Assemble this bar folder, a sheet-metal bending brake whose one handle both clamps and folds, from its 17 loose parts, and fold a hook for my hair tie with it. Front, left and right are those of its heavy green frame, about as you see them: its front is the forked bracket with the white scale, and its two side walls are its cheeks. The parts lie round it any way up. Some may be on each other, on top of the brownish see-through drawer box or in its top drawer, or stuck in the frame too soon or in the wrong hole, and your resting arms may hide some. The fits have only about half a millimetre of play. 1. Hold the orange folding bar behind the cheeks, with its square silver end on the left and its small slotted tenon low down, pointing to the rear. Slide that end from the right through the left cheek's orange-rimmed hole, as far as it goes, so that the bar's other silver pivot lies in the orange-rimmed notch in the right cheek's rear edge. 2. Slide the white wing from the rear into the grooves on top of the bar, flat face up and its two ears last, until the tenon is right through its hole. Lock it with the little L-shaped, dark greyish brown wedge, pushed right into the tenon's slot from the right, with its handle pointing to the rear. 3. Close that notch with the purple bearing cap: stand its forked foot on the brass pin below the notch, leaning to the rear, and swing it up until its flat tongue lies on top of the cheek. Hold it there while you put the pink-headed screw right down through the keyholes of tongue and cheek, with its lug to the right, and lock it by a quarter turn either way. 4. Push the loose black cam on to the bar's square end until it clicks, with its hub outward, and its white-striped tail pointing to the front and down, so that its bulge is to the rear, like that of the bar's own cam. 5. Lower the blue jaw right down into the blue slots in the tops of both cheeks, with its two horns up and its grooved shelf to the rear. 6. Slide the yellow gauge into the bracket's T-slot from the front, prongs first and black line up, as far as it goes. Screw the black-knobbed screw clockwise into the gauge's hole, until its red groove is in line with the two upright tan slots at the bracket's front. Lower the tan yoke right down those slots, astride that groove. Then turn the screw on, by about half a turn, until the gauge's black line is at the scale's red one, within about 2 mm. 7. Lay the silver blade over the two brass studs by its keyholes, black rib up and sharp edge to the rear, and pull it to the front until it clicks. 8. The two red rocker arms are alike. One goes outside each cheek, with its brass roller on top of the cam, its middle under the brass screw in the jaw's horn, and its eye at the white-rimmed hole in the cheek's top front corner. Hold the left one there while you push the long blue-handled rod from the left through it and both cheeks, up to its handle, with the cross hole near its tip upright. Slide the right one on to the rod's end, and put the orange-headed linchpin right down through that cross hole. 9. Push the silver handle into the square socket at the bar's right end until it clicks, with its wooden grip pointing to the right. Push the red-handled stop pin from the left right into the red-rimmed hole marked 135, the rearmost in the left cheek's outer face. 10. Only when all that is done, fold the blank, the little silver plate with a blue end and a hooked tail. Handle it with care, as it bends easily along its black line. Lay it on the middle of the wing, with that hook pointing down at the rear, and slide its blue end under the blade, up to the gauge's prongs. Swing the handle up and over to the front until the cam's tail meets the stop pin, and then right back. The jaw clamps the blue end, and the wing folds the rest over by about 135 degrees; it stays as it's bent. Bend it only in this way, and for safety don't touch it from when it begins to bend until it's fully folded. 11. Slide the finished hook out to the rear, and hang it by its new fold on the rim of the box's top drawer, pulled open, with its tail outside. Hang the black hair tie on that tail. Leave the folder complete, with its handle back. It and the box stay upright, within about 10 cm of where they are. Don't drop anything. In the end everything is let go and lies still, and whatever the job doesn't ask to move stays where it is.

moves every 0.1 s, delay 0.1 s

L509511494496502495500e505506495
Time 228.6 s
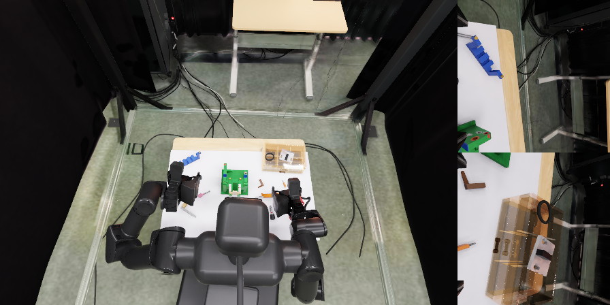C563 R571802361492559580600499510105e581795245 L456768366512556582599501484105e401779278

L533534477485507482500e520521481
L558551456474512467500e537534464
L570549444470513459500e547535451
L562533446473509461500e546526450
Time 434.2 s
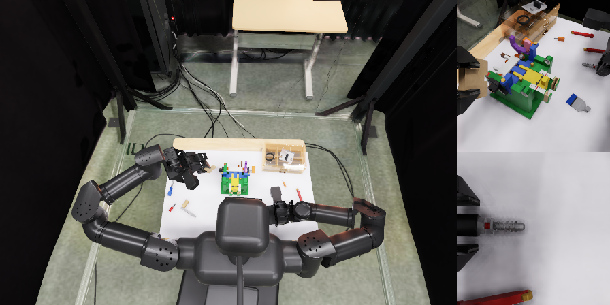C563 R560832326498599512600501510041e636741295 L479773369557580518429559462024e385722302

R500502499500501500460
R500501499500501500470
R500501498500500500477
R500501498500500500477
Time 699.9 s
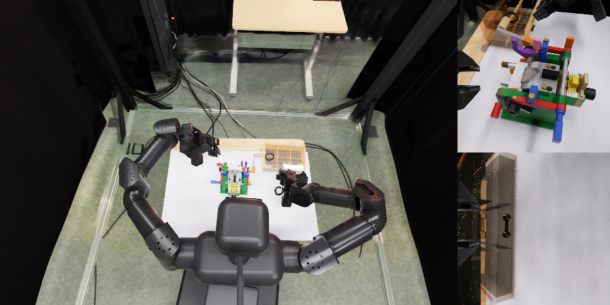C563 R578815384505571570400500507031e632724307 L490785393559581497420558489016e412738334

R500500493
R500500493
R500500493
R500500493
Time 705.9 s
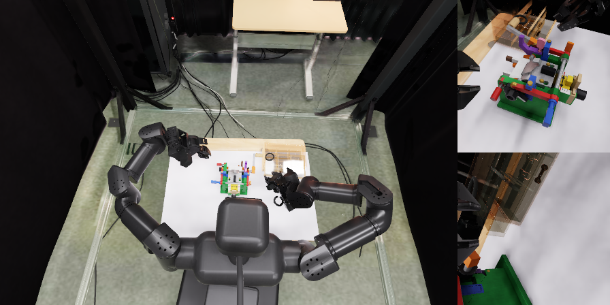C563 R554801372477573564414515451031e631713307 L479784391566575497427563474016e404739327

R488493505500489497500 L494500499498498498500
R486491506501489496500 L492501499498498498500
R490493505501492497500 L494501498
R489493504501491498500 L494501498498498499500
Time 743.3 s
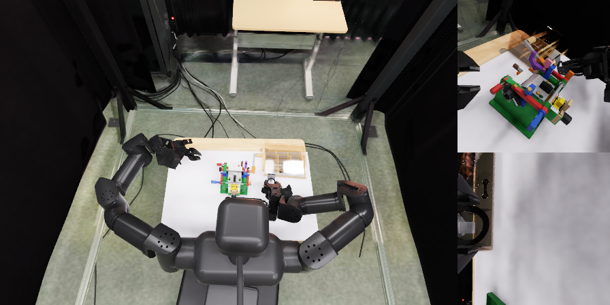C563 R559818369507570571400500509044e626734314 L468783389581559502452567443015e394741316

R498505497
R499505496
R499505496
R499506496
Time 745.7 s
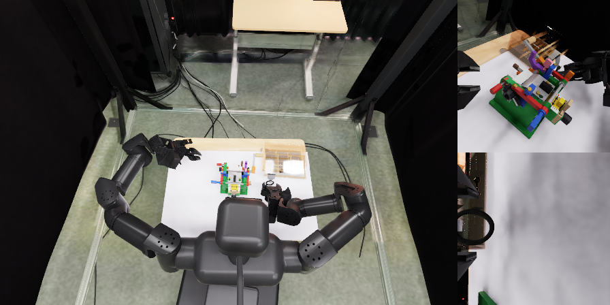C563 R559821367506569572400500508057e625737315 L468783389581559502452567443015e394741316

hold
R500496496
R500492493
R499489491
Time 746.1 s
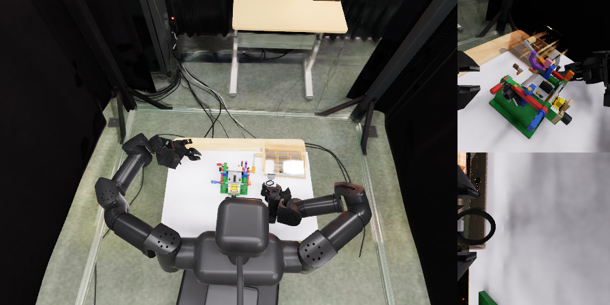C563 R559820365506569572400500509057e626736314 L468783389581559502452567443015e394741316

R500488491
R499479488
R499470486
R498464486
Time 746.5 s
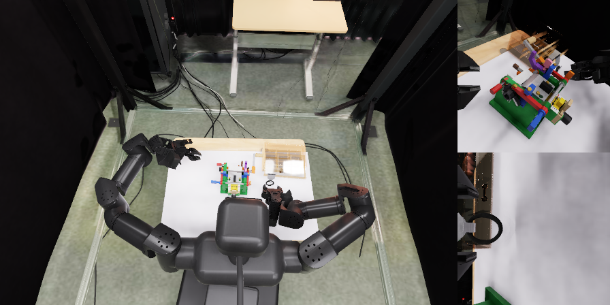C563 R559814361507570572400501509057e628734312 L468783389581559502452567443015e394741316

R498462487
R498476493
R498489499
R500497500
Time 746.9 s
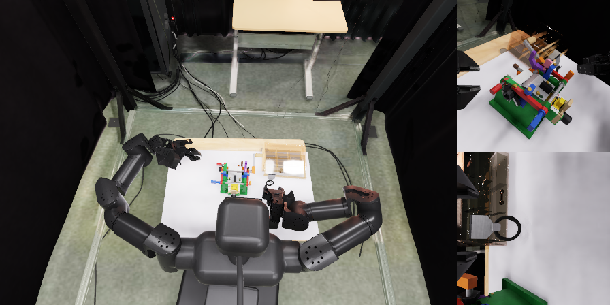C563 R558804357506569572400500508057e631730307 L468783389581559502452567443015e394741316

R500498500
R500498501
R500498501
hold
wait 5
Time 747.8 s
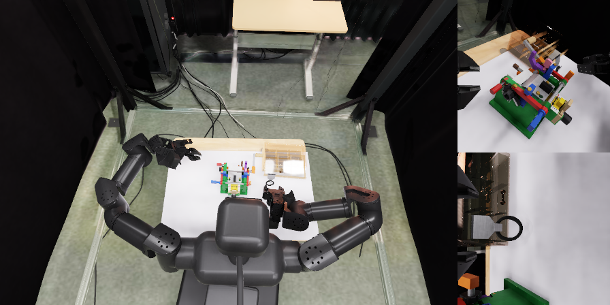C563 R558803357506569572400500509057e631730307 L468783389581559502452567443015e394741316

hold
hold
hold
hold
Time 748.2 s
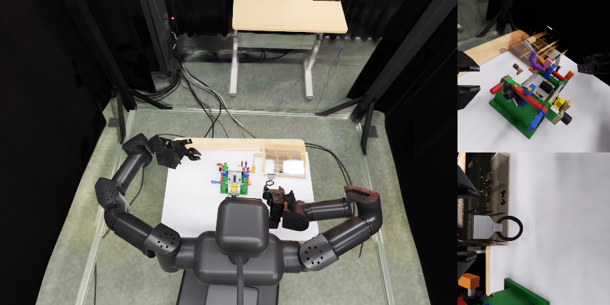C563 R558803357506569572400500509057e631730307 L468783389581559502452567443015e394741316

hold
hold
hold
hold
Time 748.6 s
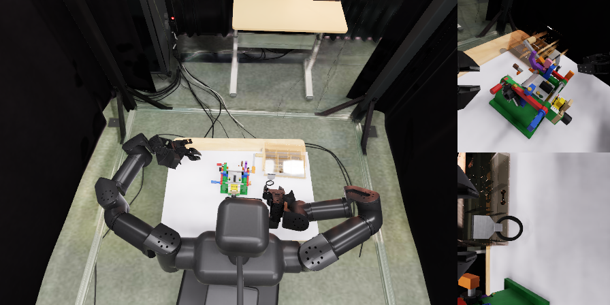C563 R558803357506569572400500509057e631730307 L468783389581559502452567443015e394741316

hold
hold
hold
hold
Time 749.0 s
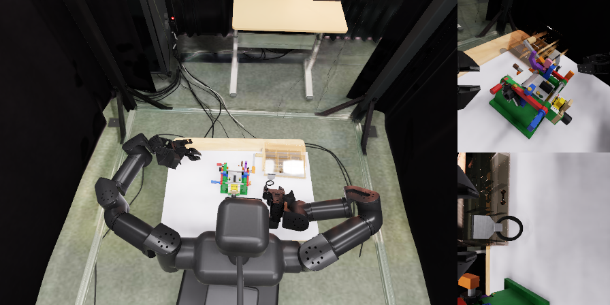C563 R558803357506569572400500509057e631730307 L468783389581559502452567443015e394741316

done
